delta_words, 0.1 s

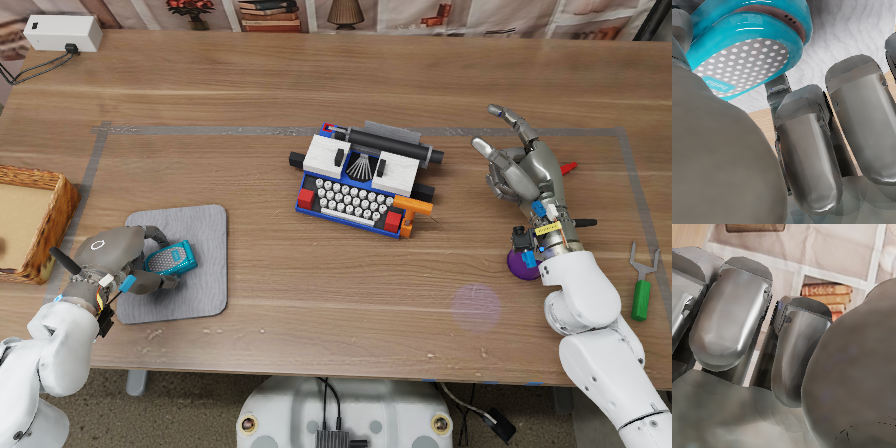R 213 597 440, -89 -7 46, -40 -38 -83, 95, tips -78 -111 229, -76 -226 228, -30 -138 134, -6 -138 134, 8 -149 123. L -289 753 290, 19 98 10, -47 0 88, 47, tips -69 138 222, -70 198 223, -35 150 122, -17 156 123, 5 158 114. Camera 778, -1 90 44, 100 1 0

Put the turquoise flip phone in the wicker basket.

L left 2 up 14 near 1 tipaway 0 close 11t500500500
